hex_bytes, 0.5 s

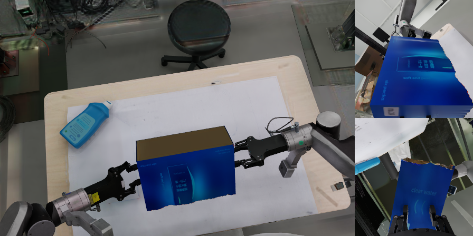R 160 844 210, -95 18 -26, 15 -46 -88, 39. L -113 837 157, 79 38 48, 11 69 -72, 39. Camera 1057, 0 93 36, 100 0 0

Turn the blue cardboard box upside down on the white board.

9715FE885945A234396FE59A8E890EA0B69FB726EA
